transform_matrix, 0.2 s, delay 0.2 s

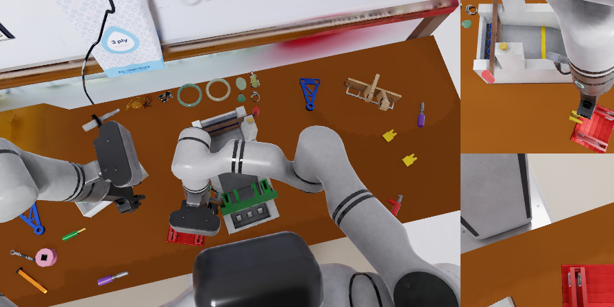R 209 64 62, -25 9 -96, 33 94 0, 29. L 267 166 266, 3 -26 -97, -99 -10 0, 27. Camera 118 7 975, 25 -6 -97, -22 -97 0
right matrix: -0.910 0.327 -0.255 0.209 0.315 0.945 0.088 0.064 0.270 0.000 -0.963 0.062; gripper: 0.029
left matrix: 0.099 -0.995 0.029 0.267 -0.961 -0.103 -0.256 0.166 0.257 -0.002 -0.966 0.266; gripper: 0.027

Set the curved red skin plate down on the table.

right matrix: -0.908 0.330 -0.259 0.199 0.317 0.944 0.093 0.069 0.276 0.003 -0.961 0.029; gripper: 0.025
left matrix: 0.098 -0.995 0.029 0.266 -0.961 -0.102 -0.256 0.166 0.257 -0.003 -0.966 0.266; gripper: 0.026
